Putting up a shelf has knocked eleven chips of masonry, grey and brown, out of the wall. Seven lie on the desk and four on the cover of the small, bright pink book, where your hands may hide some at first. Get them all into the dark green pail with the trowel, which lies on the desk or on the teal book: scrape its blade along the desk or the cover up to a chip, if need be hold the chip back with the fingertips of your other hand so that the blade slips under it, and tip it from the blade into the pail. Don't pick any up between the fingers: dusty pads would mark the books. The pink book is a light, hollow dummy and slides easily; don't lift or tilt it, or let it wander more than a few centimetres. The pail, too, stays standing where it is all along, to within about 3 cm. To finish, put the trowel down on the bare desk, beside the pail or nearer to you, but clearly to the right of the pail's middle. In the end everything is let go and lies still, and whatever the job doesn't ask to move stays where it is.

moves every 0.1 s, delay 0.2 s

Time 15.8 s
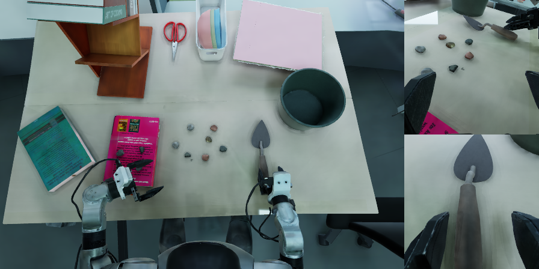C574 R552703286493550587600500508057e556684203 L466687280590521538542482411084e430677216

R497500499
R498499499
hold
hold
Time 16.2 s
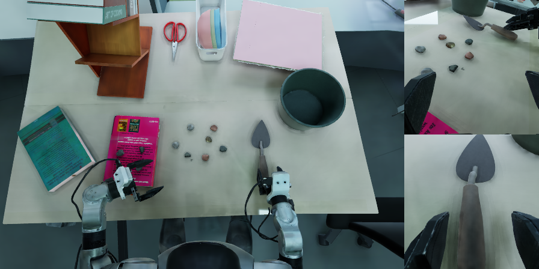C574 R551703286493549587600500508057e556684203 L466687280590521538542482411084e430677216

hold
hold
R498504506
R495508511501500501500
R493513516
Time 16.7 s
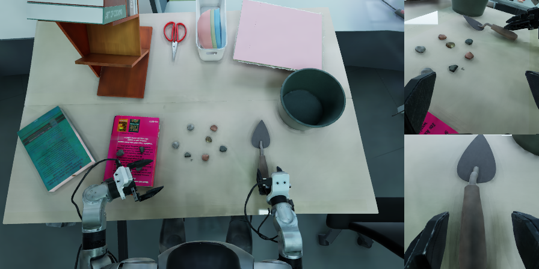C574 R551703286492549587600500509057e556684203 L466687280590521538542482411084e430677216

R493516517
R495515514
R498514509
R500510505
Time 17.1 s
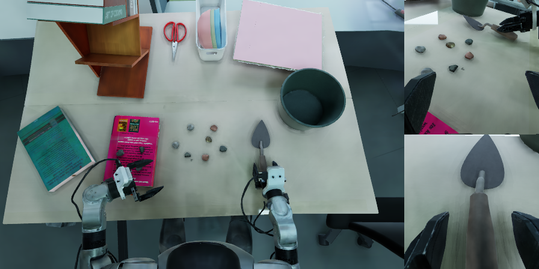C574 R548706291492548587600501509057e554686207 L466687280590521538542482411084e430677216

R500507504
R500504503501499500460 L506501503499501503479
R499502502501499500460 L511502506499501505479
R498495501499496499460 L524505512498503512467
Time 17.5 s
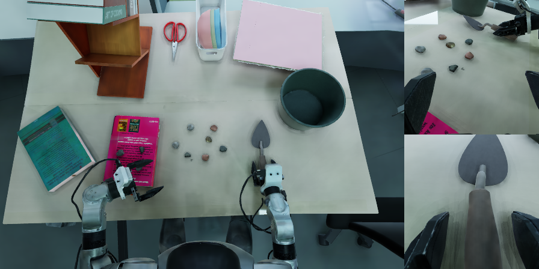C574 R548710293493548587600501508050e554687209 L466687280590521538542482411080e430677217

R497490500496493498474 L534507516497504516477
R496482499494486497474 L544511519495505522467
R494475500494483497474 L548515520494505524478
R493475501493477495490 L549520520493505526467
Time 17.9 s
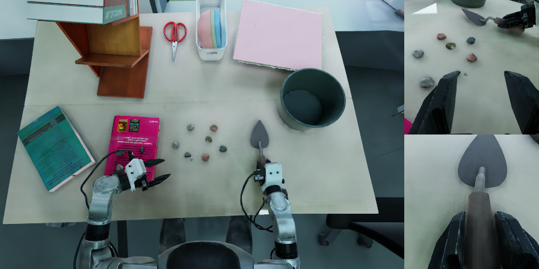C574 R548709293490550586599499512027e555686209 L473687284588531536541486410043e430676222

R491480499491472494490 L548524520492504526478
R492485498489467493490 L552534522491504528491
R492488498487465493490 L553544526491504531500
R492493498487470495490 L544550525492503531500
